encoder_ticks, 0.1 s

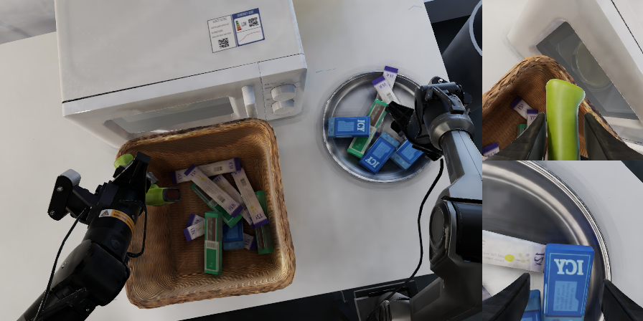R joints -17 113 -68 -11 52 46, 324 -421 41, -7 -15 -99, -81 -56 14, 61. L joints -43 80 -66 37 55 -114, 309 116 256, 67 -3 -74, 57 -62 54, 31. Camera 158 -104 889, 22 6 -97, -16 -98 -10
1852,3334,1278,1918,2644,2569,61,1554,2961,1297,2469,2676,756,31

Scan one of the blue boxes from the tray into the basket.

1850,3354,1298,1908,2609,2587,60,1554,2961,1297,2469,2676,756,0
